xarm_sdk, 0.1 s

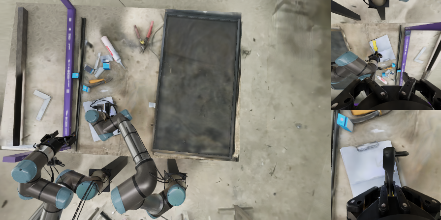R 462 230 72, -1 0 -100, 11 -99 0, 19. L 368 337 423, 47 0 -88, 1 100 1, 88. Camera 432 -188 1393, 8 0 -100, 5 -100 0
right.set_servo_cartesian([462.1, 230.3, 71.7, -179.9, 0.4, 6.4])
right.set_gripper_position(181)
left.set_servo_cartesian([368.2, 336.7, 422.7, 179.6, 27.8, 179.0])
left.set_gripper_position(850)

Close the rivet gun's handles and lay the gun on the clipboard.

right.set_servo_cartesian([459.7, 254.3, 71.4, -179.9, 0.4, 7.3])
right.set_gripper_position(1)
